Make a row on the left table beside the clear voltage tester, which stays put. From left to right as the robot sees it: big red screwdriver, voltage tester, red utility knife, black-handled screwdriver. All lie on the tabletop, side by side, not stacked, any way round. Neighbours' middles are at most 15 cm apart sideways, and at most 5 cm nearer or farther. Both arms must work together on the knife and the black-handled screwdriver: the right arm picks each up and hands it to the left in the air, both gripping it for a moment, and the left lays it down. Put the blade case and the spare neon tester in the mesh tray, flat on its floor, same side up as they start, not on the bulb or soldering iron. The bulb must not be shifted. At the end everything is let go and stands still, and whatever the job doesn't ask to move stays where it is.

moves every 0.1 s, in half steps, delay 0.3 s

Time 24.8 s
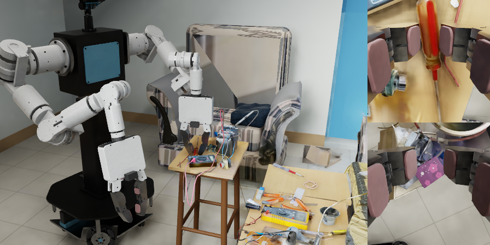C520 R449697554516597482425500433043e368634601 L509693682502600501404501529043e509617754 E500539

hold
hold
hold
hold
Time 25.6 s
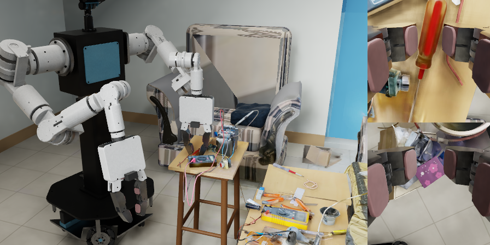C520 R449697554516597482425500433044e368634601 L510693683502600501404501530041e509617755 E500539

hold
hold
hold
hold
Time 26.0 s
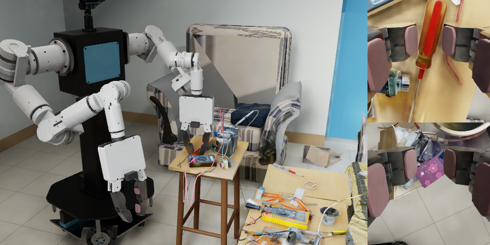C520 R449697554516597482425500433044e368634601 L510693683502600501404501530041e509617755 E500539

hold
hold
hold
hold
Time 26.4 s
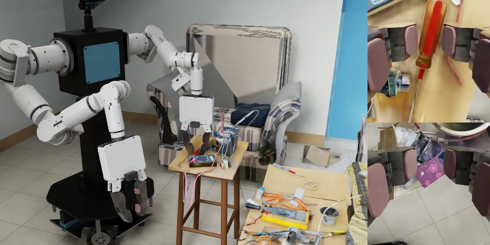C520 R449697554516597482425500433045e368634601 L510693683502600501404501530041e509617755 E500539

hold
hold
hold
hold
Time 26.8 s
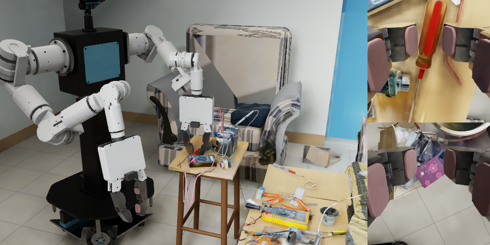C520 R449697554516597482425500433045e368634601 L510693683502600501404501530041e509617755 E500539

L498502501
L498504501
hold
L500504500
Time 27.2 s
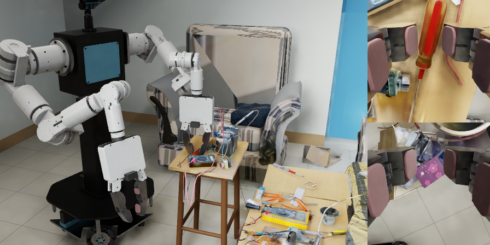C520 R449697554516597482425500433045e368634601 L510693683502600501405501530041e509617755 E500539

L500504500
L500504500
hold
L500504500
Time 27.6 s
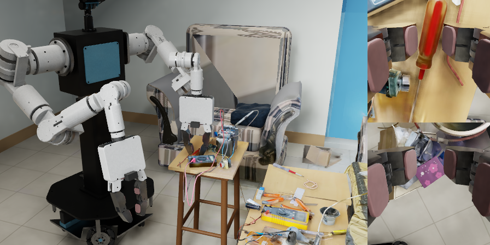C520 R449697554516597482425500433045e368634601 L510693682502600501405501530041e509617755 E500539

hold
L500504500
hold
L500504500
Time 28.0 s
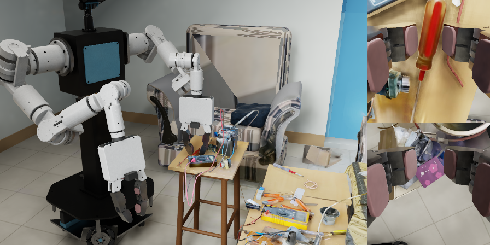C520 R449697554516597482425500433046e368634601 L510693682502600501405502530041e509617755 E500539

L500504500
L500504500
L498504501
L498504501
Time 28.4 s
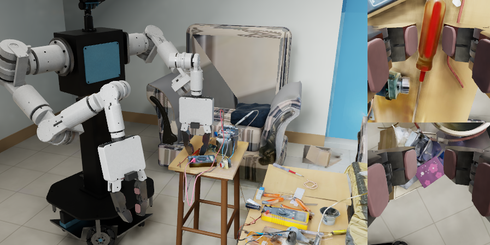C520 R449697554516597482425500433046e368634601 L510694682502600501405502530041e509618755 E500539

L500504500
L500504500
L501504502
L500500500
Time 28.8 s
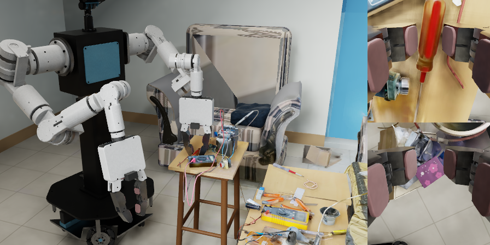C520 R449697554516597482425500433045e368634601 L510694682502600501405501530041e509618755 E500539

L500500500
hold
hold
L500502500500500500494
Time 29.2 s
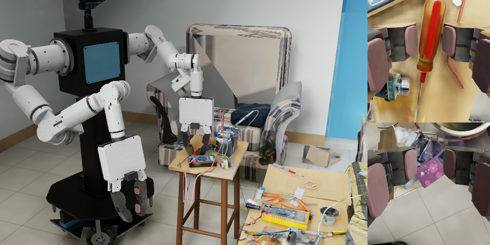C520 R449697554516597482425500433046e368634601 L510695682502600501405502530041e509618755 E500539

L500502500500500500494
hold
hold
hold
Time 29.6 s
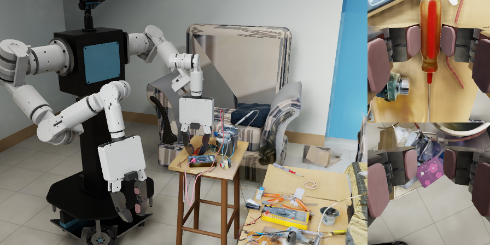C520 R449697554516597482425500433046e368634601 L510695682502600501405502530035e509618755 E500539

hold
hold
hold
hold
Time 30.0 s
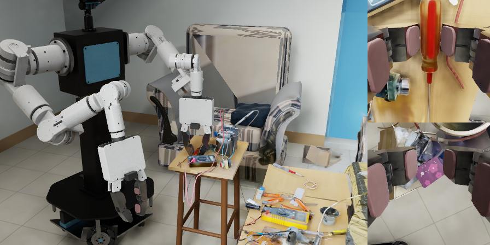C520 R449697554516597482425500433046e368634601 L510695682502600501405502530035e509618755 E500539

hold
hold
hold
hold
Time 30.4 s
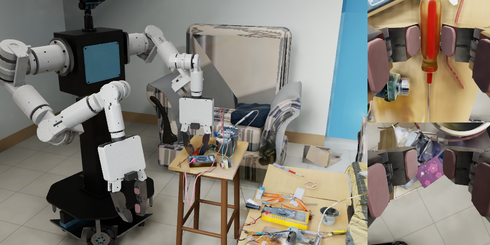C520 R449697554516597482425500433046e368634601 L510695682502600501405502530035e509618755 E500539

hold
hold
hold
hold
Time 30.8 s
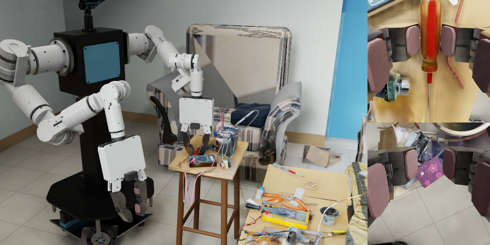C520 R449697554516597482425500433046e368634601 L510695682502600501405502530035e509618755 E500539

hold
hold
hold
hold
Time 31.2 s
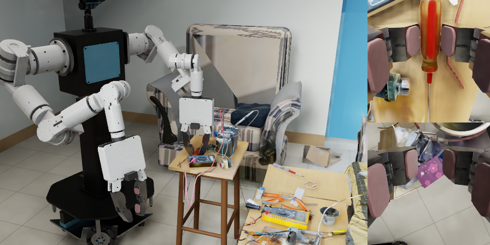C520 R449697554516597482425500433046e368634601 L510695682502600501405502530035e509618755 E500539

hold
hold
hold
hold
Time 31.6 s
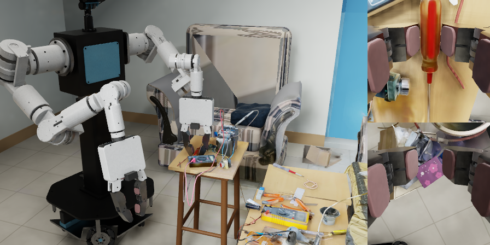C520 R449697554516597482425500433046e368634601 L510695682502600501405502530035e509618755 E500539

hold
hold
hold
hold
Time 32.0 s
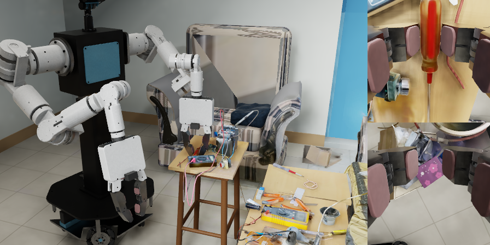C520 R449697554516597482425500433046e368634601 L510695682502600501405502530035e509618755 E500539

hold
hold
hold
hold
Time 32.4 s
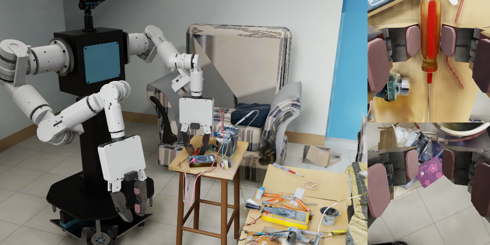C520 R449697554516597482425500433046e368634601 L510695682502600501405502530035e509618755 E500539

hold
hold
hold
hold
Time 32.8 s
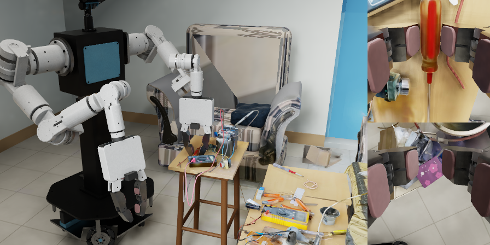C520 R449697554516597482425500433045e368634601 L510695682502600501405502530035e509618755 E500539

hold
hold
hold
hold
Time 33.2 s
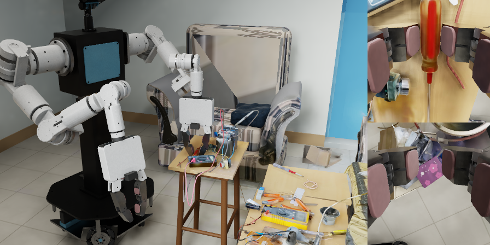C520 R449697554516597482425500433045e368634601 L510695682502600501405502530035e509618755 E500539

hold
hold
hold
L500502500500500500488
